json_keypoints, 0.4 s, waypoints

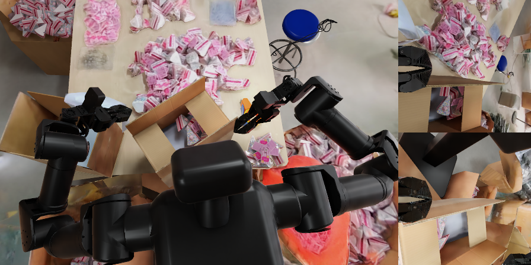R 282 -154 429, -24 66 -71, 94 35 1, 0. L 419 233 426, 38 -60 -71, -85 -53 0, 0. Camera 3 27 1342, 30 -4 -95, -15 -99 0
{"right": {"points": [310.5, -233.6, 513.8, 272.3, -157.6, 428.5, 291.0, -150.7, 428.7]}, "left": {"points": [373.9, 304.4, 510.4, 410.5, 227.3, 425.5, 427.4, 237.9, 425.5]}}

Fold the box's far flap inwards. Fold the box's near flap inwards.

{"right": {"points": [312.0, -233.4, 485.7, 273.8, -157.0, 400.8, 292.6, -150.1, 400.9]}, "left": {"points": [372.2, 303.5, 483.8, 408.6, 226.1, 399.0, 425.6, 236.8, 398.9]}}
